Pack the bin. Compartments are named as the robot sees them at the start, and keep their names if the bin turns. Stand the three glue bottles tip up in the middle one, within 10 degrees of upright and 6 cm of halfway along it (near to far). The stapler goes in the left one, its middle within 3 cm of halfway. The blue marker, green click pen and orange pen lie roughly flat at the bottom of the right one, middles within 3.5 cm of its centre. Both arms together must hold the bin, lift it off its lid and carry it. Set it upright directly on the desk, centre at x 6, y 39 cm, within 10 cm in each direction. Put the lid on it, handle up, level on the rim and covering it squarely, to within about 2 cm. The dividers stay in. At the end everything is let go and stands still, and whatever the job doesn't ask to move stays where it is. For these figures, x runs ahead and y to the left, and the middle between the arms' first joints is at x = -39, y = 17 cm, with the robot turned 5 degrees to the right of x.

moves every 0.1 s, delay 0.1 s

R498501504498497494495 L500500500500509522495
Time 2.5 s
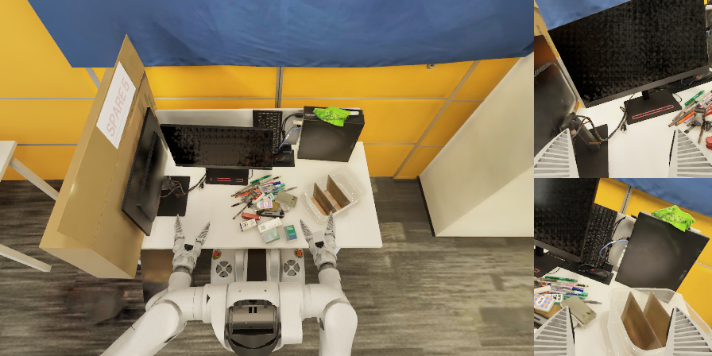C560 R556805381497537593594469516119e539769218 L429806378499537593595530489119e376742240

R496501507497494488495 L500500500500518544495
R493499510497492486492 L504504497499521550492
R492499511497492485492 L506505496498522551492e481489560
R492498511498492486492 L506505497498522551492e488498563
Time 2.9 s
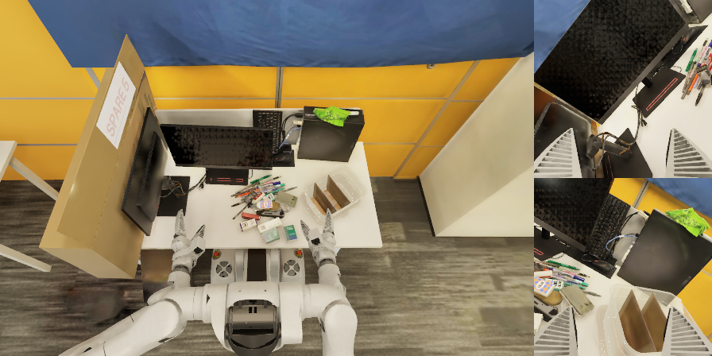C560 R555807383496542591586455525110e547774221 L428805379498536593557577472109e369737255

R492498511498491486492e529522518 L503505497498521551492
R493499511497491486492e529523522 L504506496498521551492
R494498511497492486492 L501504498499522557492e503513550
R494497511498491486492 L505507509498521551492e505508548
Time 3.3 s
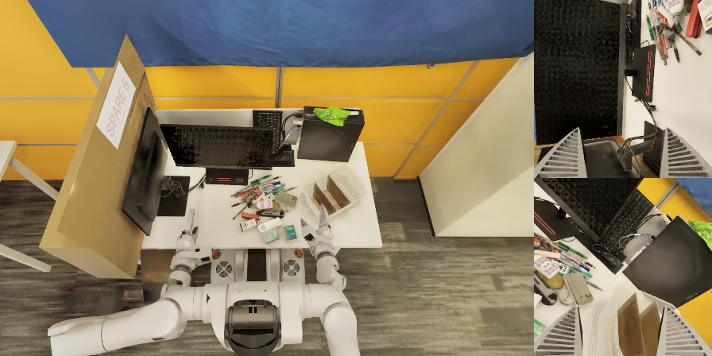C560 R552808386495548588571440537097e560782228 L430806378501538593498593462095e366737274

R493497512498491486492 L510509519497521547492e505506545
R494498511498491486492 L515513527495520543492e504504539
R495498512498490486492e528513532 L517516532494519539492e503506532
R495500511498490486492e524511531 L515513536495517534492e501505524
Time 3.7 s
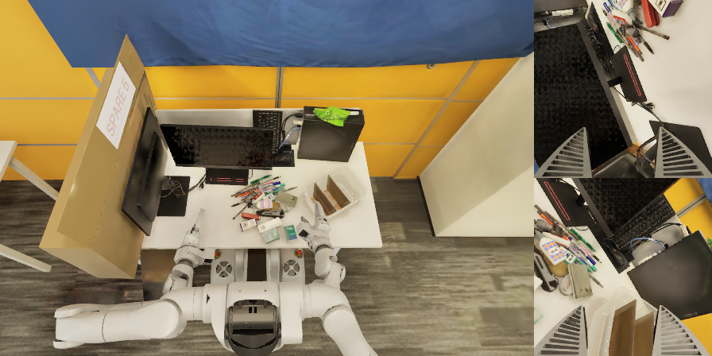C560 R550808390493552585552429548085e574789240 L434812382504545589456581461082e367739284

R493499512498490487492 L514505538497515527492e500506518
R493499511498490486492 L516496536498514521492
R496498512498490486492 L517493531499513517492
R496499511498490487492 L518497523498514515492e499509504
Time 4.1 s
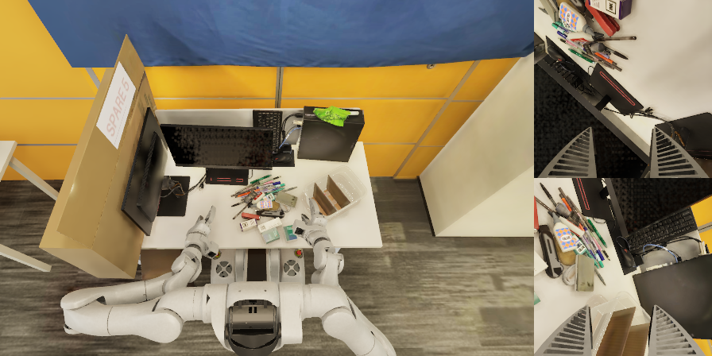C560 R547809393492557581530423557072e585791253 L440819392505556583424556467068e367741292

R497497513499489486492 L518495522498514514492
R497497513499489486492 L516502514496513514492
R496498512498489487492 L516497517498513513495e502522505
R496498511498489487492 L517496517498514512500e503525506
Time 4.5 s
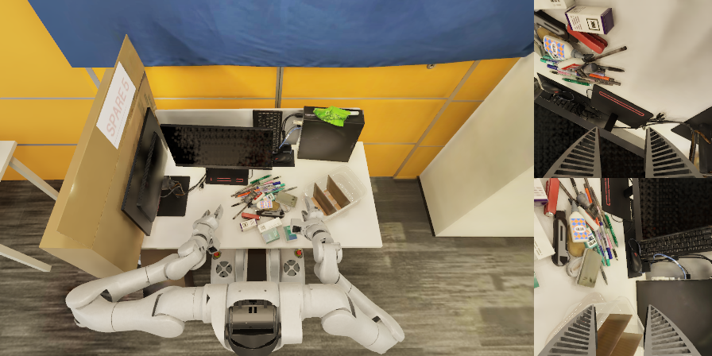C560 R545810396491562578506422562060e594790265 L448821397509563577409537481055e367745295

R496497512499489487492e530482536 L518502512497515512500
R496498512498488487492e532476536 L518499512498515512500
R497499511498488487492 L517498513498515512500e508517523
R497498512499488487492 L517497514498516511500e509515526
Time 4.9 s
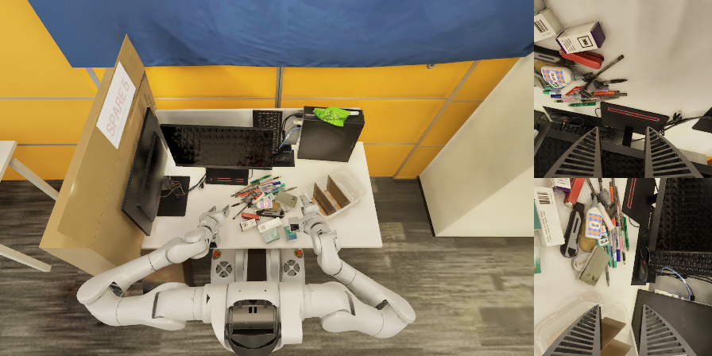C560 R543811400489566574482425564047e604784278 L455824400513570571402519500054e369753300

R497499511498488488492e522473531 L518498512498516511500
R497499511498488488494e523469531 L517498511498516511500
R498497512499488487500 L518496512499516510500
R496498512499487488500 L517497512499516510500
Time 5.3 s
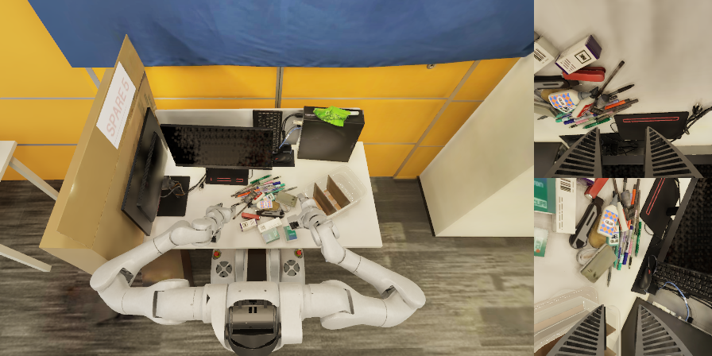C560 R541811403488571570459432562037e612775290 L462826403517576563403504522054e373757312

R496498512499487488500 L518499510498517509500e511492535
R496500511499487489500 L518498511499518509500e511488535
R496497511499487489500e505484523 L516495513500517509500
R496499510498487489500e503487523 L518498510499518508500
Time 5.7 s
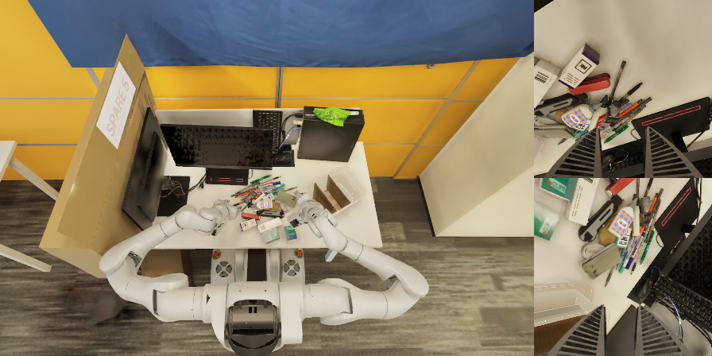C560 R539812407487574566438442553037e614770298 L468829405521581555411492546054e377755325

R497495514499487489500 L520500509498518508500
R496495514499487490500 L518500510499518508500e516482531
R495495513499486491500 L519498510500519507500e515478529
R495496512499486491500 L515495514501518507500
